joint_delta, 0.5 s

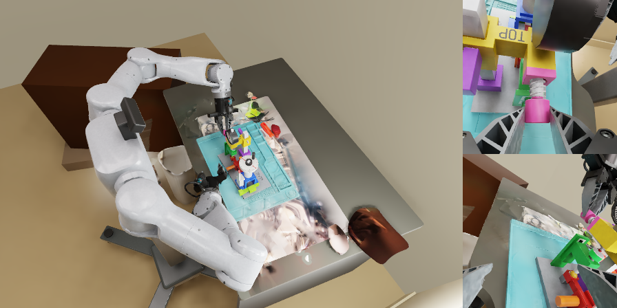R joints -13 -37 -48 -123 23 -10 -29, 273 32 101, 39 86 -31, 85 -21 48, 81. L joints 17 -35 -6 -82 -34 26 -76, 400 160 136, -18 -56 -81, -97 -4 24, 21. Camera 68 -577 1118, 26 51 -82, 89 -45 0

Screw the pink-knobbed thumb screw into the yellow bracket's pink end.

R500500500500500500500501 L496498504499498502501484
